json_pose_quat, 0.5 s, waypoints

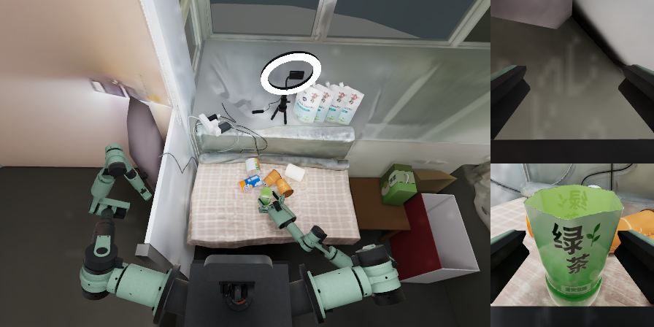R 460 -120 86, 82 48 -30, 50 -86 -1, 74. L 404 449 235, -1 0 -100, -72 -70 1, 75. Camera -117 -8 1368, 51 0 -86, 1 -100 1
{"right": {"position": [0.460, -0.120, 0.086], "rotation": [0.156, -0.778, -0.208, -0.572], "gripper": 0.074}, "left": {"position": [0.404, 0.449, 0.235], "rotation": [0.003, 0.921, -0.390, -0.005], "gripper": 0.075}}

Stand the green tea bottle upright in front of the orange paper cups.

{"right": {"position": [0.401, -0.151, 0.111], "rotation": [0.156, -0.779, -0.207, -0.570], "gripper": 0.075}, "left": {"position": [0.404, 0.449, 0.236]}}
